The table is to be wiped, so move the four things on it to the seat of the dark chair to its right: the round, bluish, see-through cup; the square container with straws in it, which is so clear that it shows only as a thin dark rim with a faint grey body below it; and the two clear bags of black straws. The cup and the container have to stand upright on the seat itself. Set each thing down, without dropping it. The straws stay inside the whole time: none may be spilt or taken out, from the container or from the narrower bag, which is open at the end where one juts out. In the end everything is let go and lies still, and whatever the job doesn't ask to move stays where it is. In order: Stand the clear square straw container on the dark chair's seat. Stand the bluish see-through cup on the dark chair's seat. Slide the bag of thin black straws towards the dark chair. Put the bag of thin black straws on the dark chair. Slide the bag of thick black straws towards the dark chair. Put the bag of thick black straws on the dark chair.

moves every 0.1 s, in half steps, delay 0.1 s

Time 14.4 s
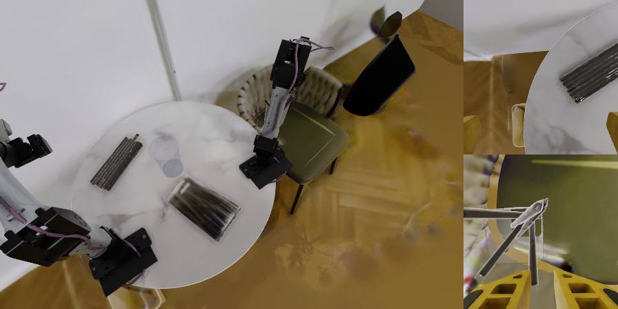C560 R572706468513597519578501437017 L353646332473589536581501559094

R370358442496448500508
R344378440497438501508
R331404439500430500509
R329424438500426500505
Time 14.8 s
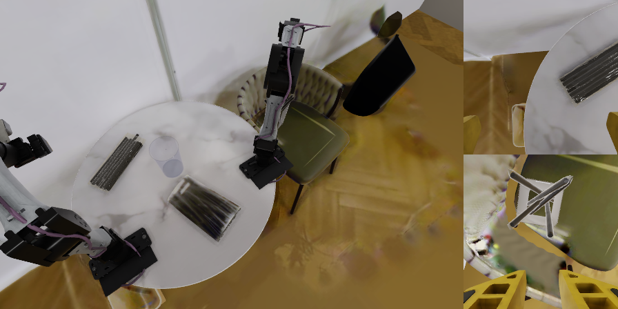C560 R553682462509597522591501458025 L353646332473589536581501559094

R329442434500424500508
R332452433501424498505
R336456426503424499507
R341458420504424500500
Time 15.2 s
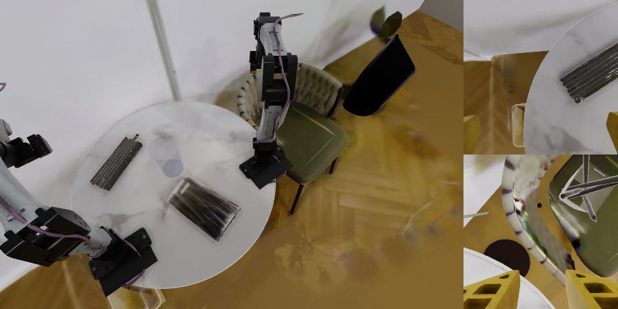C560 R525674454500597524600502496034 L353646332473589536581501559094

R350462411504426500505
R356464405504426500500
R365472396504428500500
R370476390504428500500
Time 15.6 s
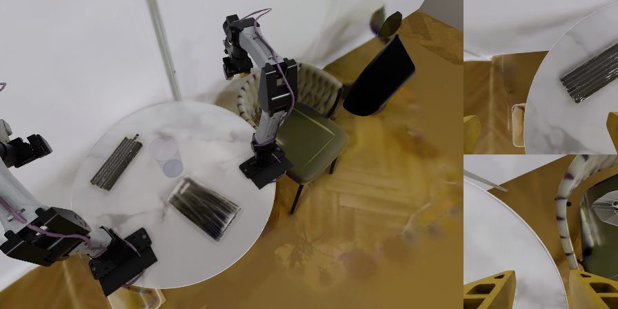C560 R499669442490597524594501535040 L353646332473589536581501559094

R381480382506430501500
R387484378505432503500
R397488372505434503500
R402490372505436503500
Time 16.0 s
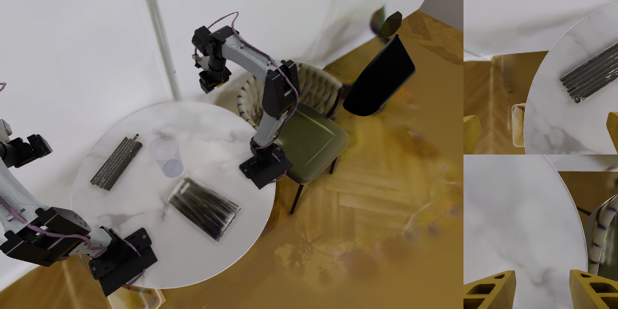C560 R477669424481596519573501568040 L353646332473589536581501559094

R405494370504438505500
R406496373504440505500
R405500374504442505500
R402502377504442505500
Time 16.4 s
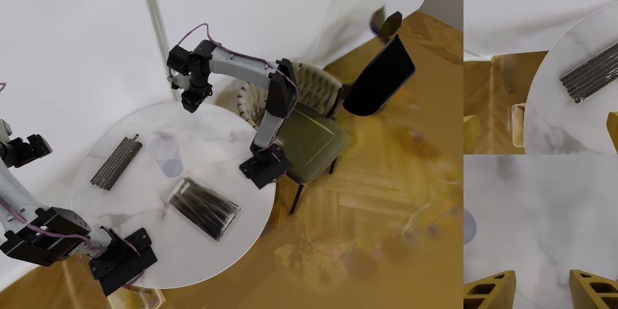C560 R461670401476596511544501590040 L353646332473589536581501559094

R401494383504446509500
R401484390503448513500
R421480414503458513500
R437482434503466511500
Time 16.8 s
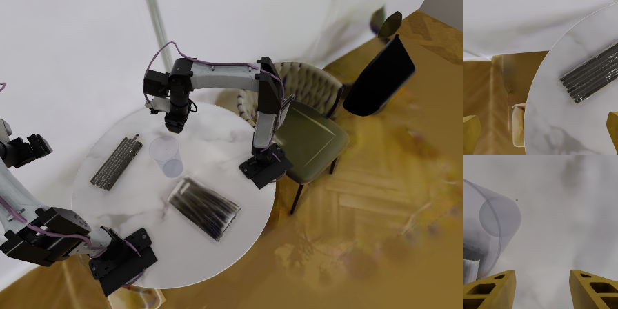C560 R448673384475597504519501598040 L353646332473589536581501559094

R466482462502478510500
R481478481502486510500
R488476492502490510500
R490476493502492510500
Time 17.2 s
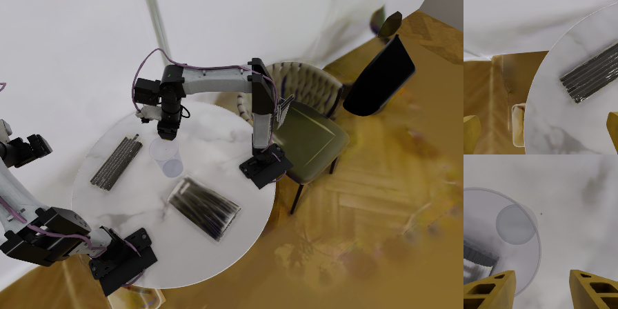C560 R442673377474597501507501600040 L353646332473589536581501559094

R490476493502492510500
R490476493501494507500
R493478492501494507500
R495484493500496504500
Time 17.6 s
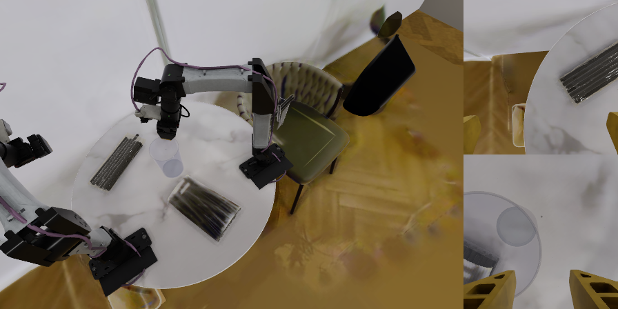C560 R441672377472596501505500600040 L353646332473589536581501559094

R503496495
R504496497
R503496499
R503498499
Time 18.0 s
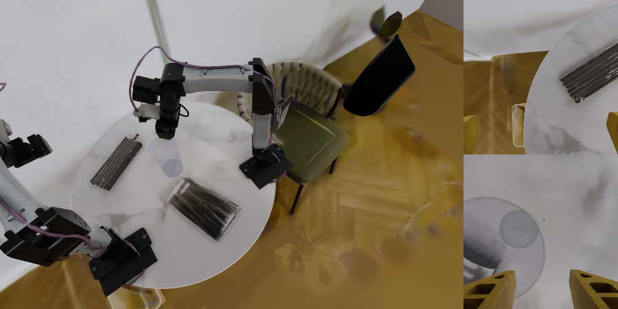C560 R440671376471596501504500600040 L353646332473589536581501559094

R503498499
R503498499
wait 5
R496512500
R491528500
R484550501
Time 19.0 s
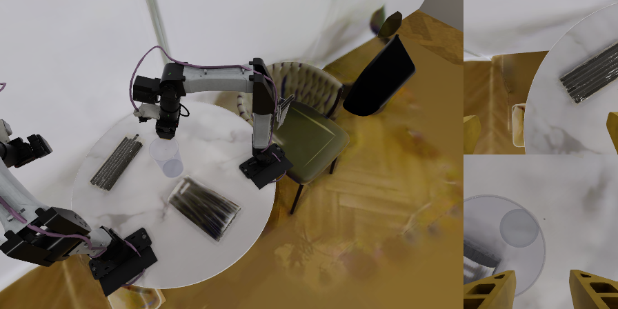C560 R440671376471596501504500600040 L353646332473589536581501559094

R479572501
R478574502
R474570502
R477558501
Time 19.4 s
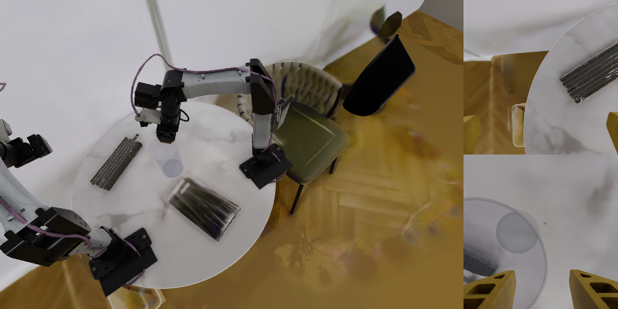C560 R439677376470595501504500600040 L353646332473589536581501559094

R481552502
R487542503499500497460
R492536503500500496460
R496534503500500496482
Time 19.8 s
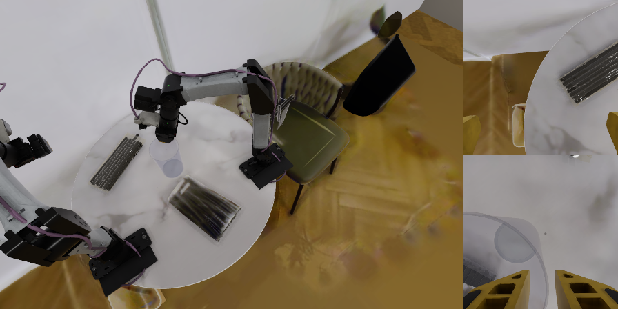C560 R436680376468595500503501600010 L353646332473589536581501559094

R500536504501502494500
R500536504502502492500
R500536504502502492500
R502518505502502492499
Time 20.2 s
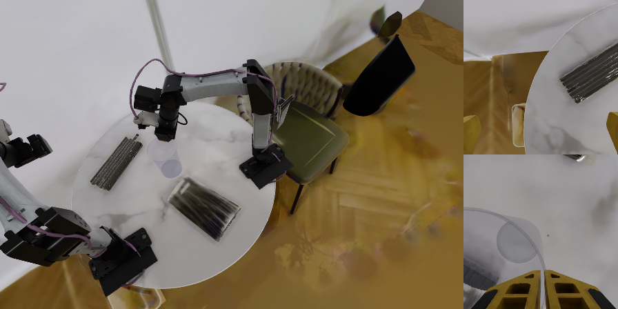C560 R436680375467594499503502600002 L353646332473589536581501559094

R503500506503502490499
R506470505503502490499
R506442505503502490499
R511430506504502493499
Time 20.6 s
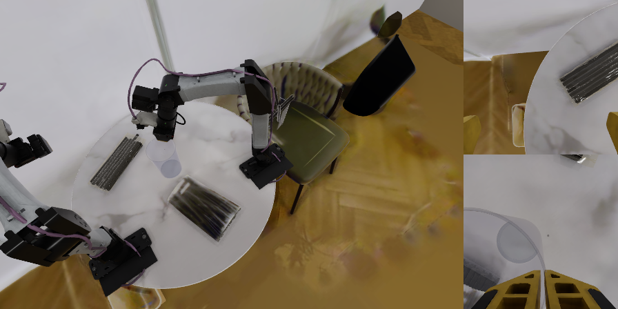C560 R435680375468595499503502600002 L353646332473589536581501559094

R510426503
R511448501
R511470501
R509482500
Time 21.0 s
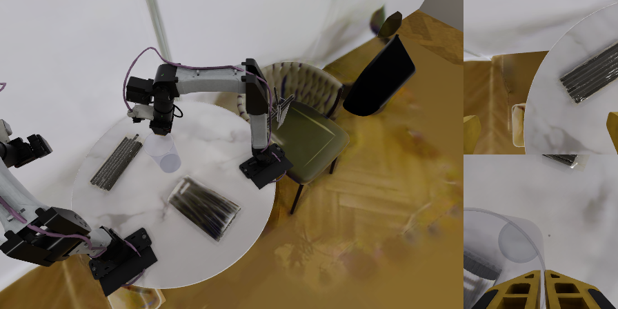C560 R435672376470595500504501600002 L353646332473589536581501559094

R504482500
R500478500
R497476501
R497478501
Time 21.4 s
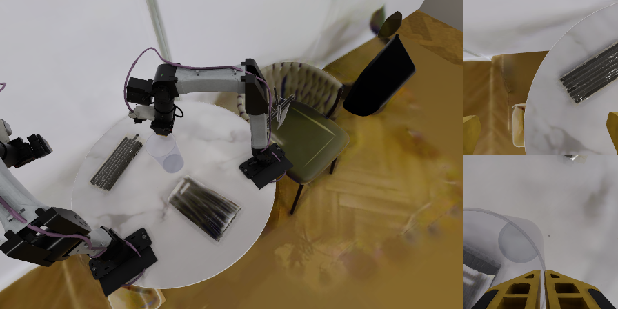C560 R436672376473596501504501600002 L353646332473589536581501559094

R498484499
R500492500
R502496501
R500494500
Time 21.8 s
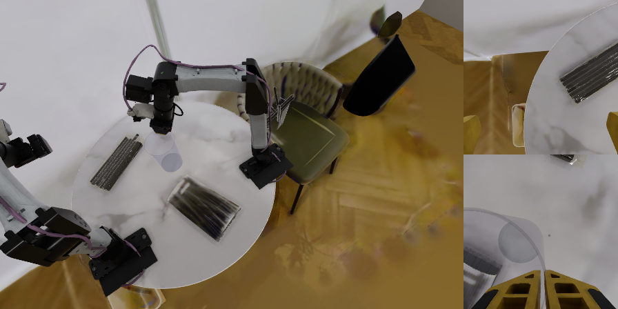C560 R436670376471596501504500600002 L353646332473589536581501559094

R500494500
R500494500
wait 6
R500510500497500505499
R500524500496500507499
R498544499494500508499
R497558501494500508499
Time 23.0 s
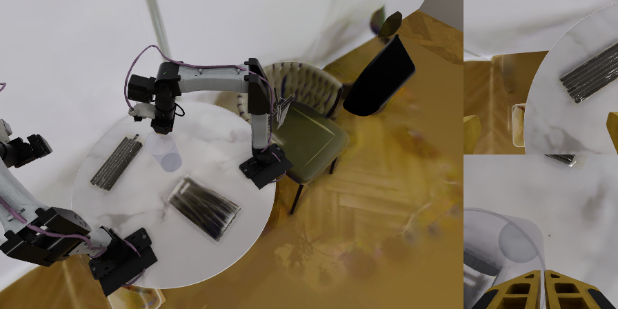C560 R437671376469595501504501600002 L353646332473589536581501559094

R492556498491500509499
R488548498493500510499
R484528501493500510499
R486520502494500508499
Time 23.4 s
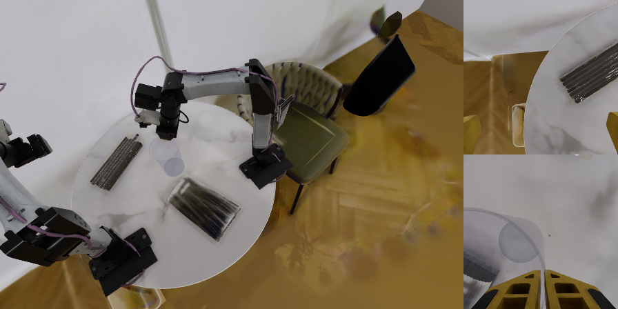C560 R437678375468595499503502600002 L353646332473589536581501559094

R490514502495500506525
R496514500496500503525
R500514500496500500518
R504518502
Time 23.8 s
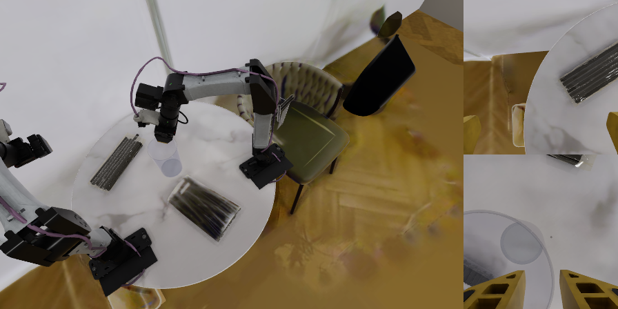C560 R435678375464593498503503600026 L353646332473589536581501559094

R504520500
R506520501
R502532501503500490500
R497538501508500484500
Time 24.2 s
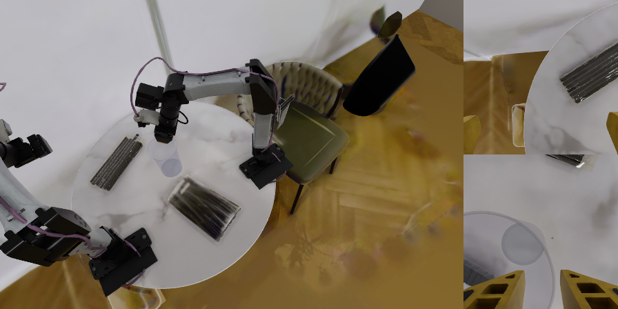C560 R435679375464593497503504600026 L353646332473589536581501559094

R493536501507500486500
R492536503507500486500
R495520502506500492490
R496510500505498496490
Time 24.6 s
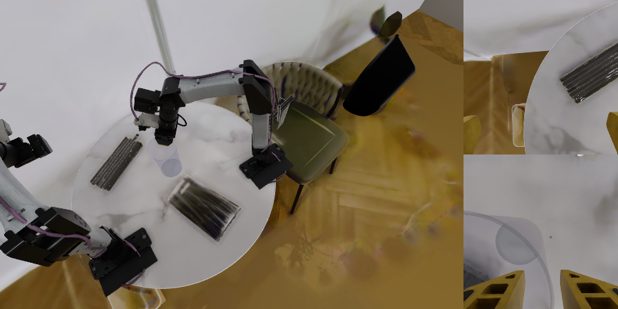C560 R435683376469595498504503600024 L353646332473589536581501559094

R496506498505498496494
R495506497
R495506497
R496506498
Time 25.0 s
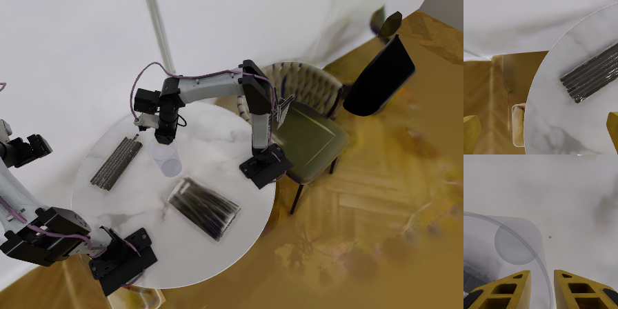C560 R435684376469595499504503600017 L353646332473589536581501559094

R496506498504500497484
R500504500502500496484
R500502500501500498495
hold
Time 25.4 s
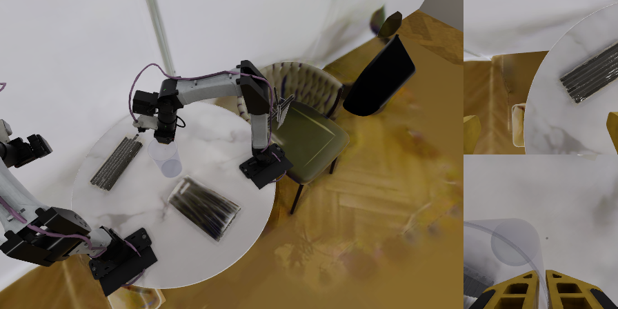C560 R435684376470595500504501600004 L353646332473589536581501559094

hold
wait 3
R500484500
R500466500
R500438500
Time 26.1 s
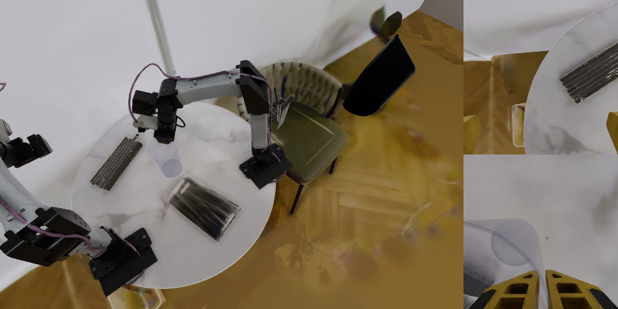C560 R435684376471596500504501600004 L353646332473589536581501559094

R498416499
R503424499
R509442500
R514476498499500493497
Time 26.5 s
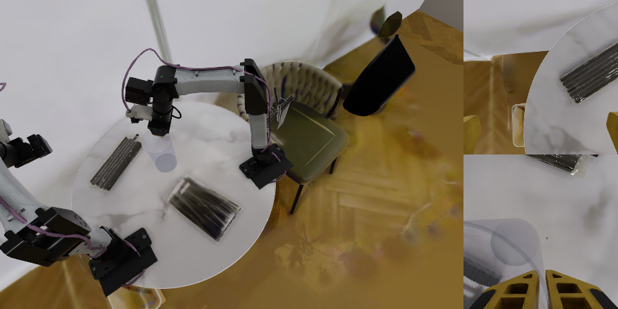C560 R433672376468595500504501600004 L353646332473589536581501559094

R513496500499500493497
R509502500
R504500500
hold
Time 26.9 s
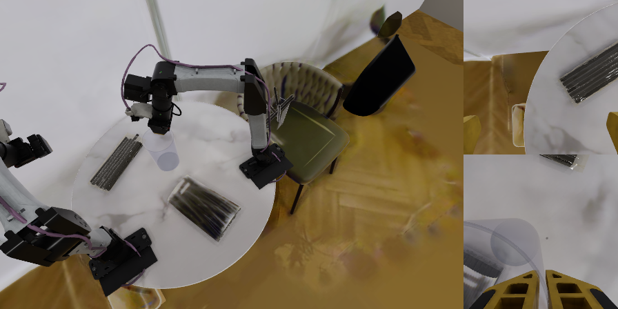C560 R435670376471596500504501600004 L353646332473589536581501559094

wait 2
R513498518499508502497
R526498536499516502497
R558496575500532500497
R583488606501546503497
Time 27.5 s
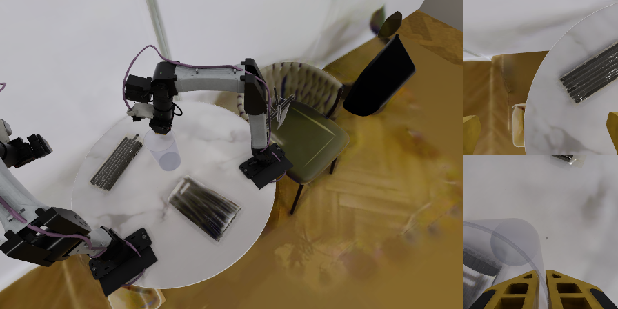C560 R437671378473596501506501600004 L353646332473589536581501559094

R601480631502556505497
R609480638503560506497
R613488638502562505497
R614494636501562503497
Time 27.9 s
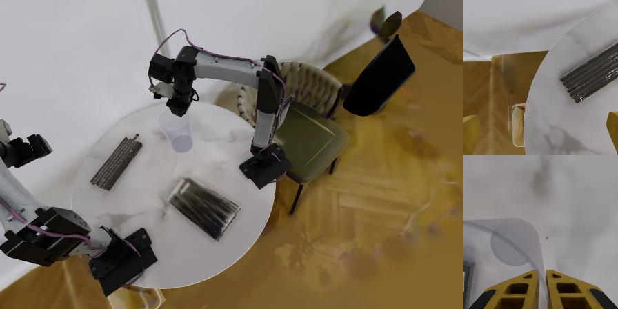C560 R451669399472596509534501594004 L353646332473589536581501559094

R617498631500560500497
R617498626500558500497
R624500616500556500497
R630500610500554500497
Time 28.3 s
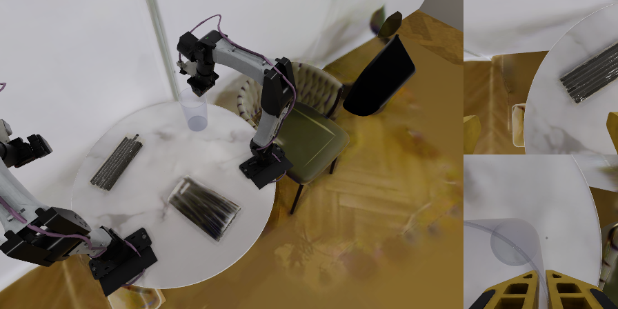C560 R470668423478596519566500575004 L353646332473589536581501559094

R636500602500552500497
R636500598501550503497
R637502591501546503497
R636502589501544503497
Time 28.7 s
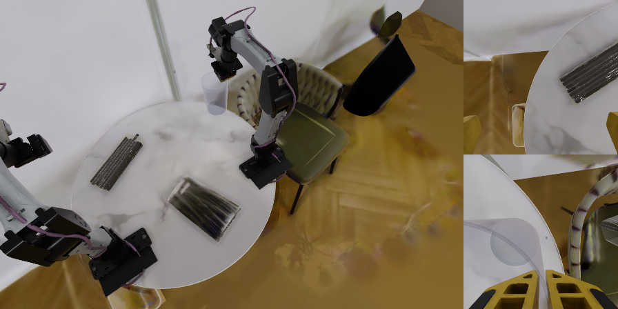C560 R493669441486596526587499549004 L353646332473589536581501559094

R637504587501542503497
R639502588503542504497
R642500583504540505497
R646500580506538505497
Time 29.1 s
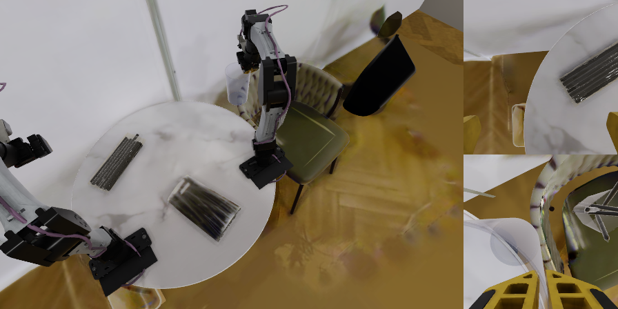C560 R519671455495596526597499523004 L353646332473589536581501559094

R647502576506538505497
R649502573507538504497
R649502573505538503497
R651502574505538503497
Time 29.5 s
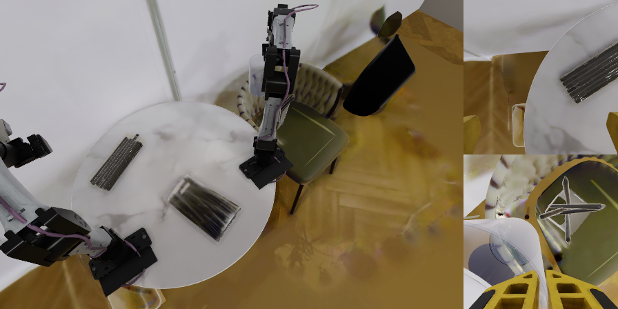C560 R545672466501596527600499498004 L353646332473589536581501559094

R654504573505540503497
R654508564503542504497
R652520559500544504497
R651528556500546504497
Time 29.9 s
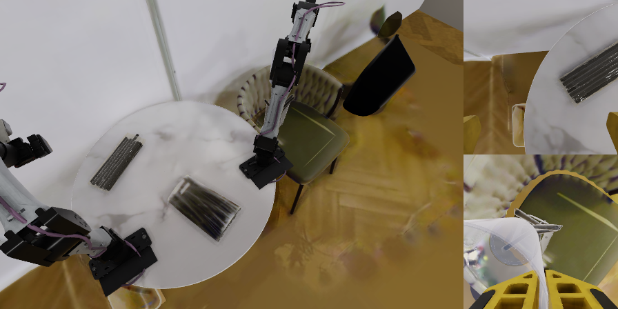C560 R571673480508595530597499476004 L353646332473589536581501559094

R638564547497542505497
R625594538495540504497
R588634521493530505497
R561656518495524504497
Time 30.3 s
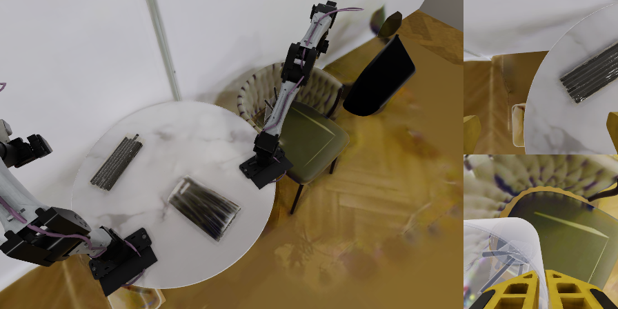C560 R594683489514595528590500457004 L353646332473589536581501559094

R537666515499516502497
R532666526506510497497
R530666534512508495497
R531670536514506494497
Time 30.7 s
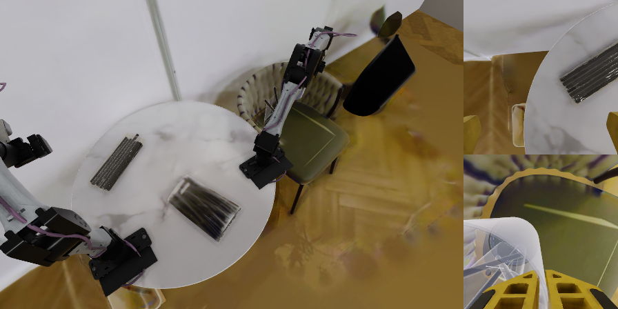C560 R597710488511597520587500451004 L353646332473589536581501559094

R528666533514506494497
R526658529512504495497
R523622525512504495497
R521590520512504495497
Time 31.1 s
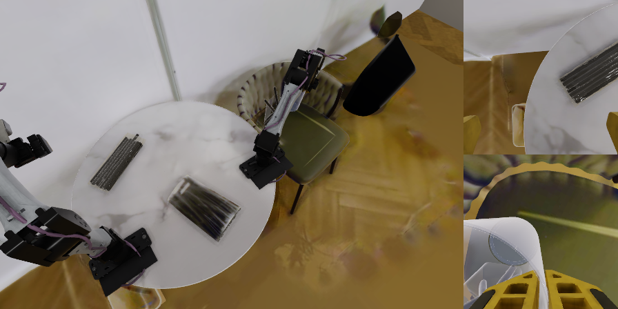C560 R598737491512597521587500451004 L353646332473589536581501559094

R518558514509504496497
R513542509508504497497
R511532506505504498497
R509528500
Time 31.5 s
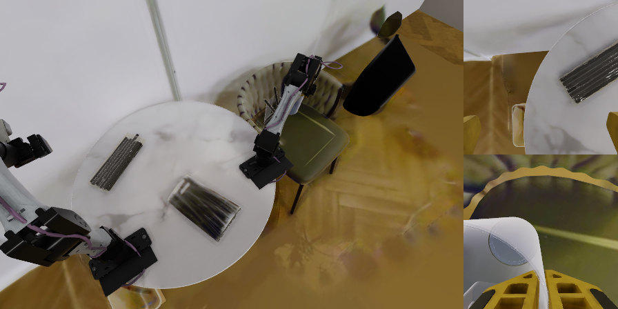C560 R600746493514596525587500451004 L353646332473589536581501559094

R507522499502504501523
R509520500500504500523
R509518500500504500517
R508518497
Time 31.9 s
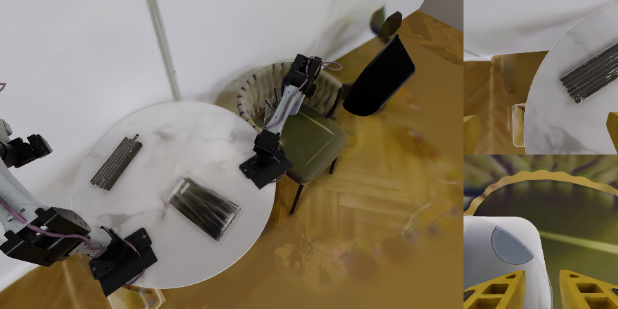C560 R600747494515595526587500451025 L353646332473589536581501559094

R505518494
R504518493
R504518493
R504518493
R504516493
R502512496
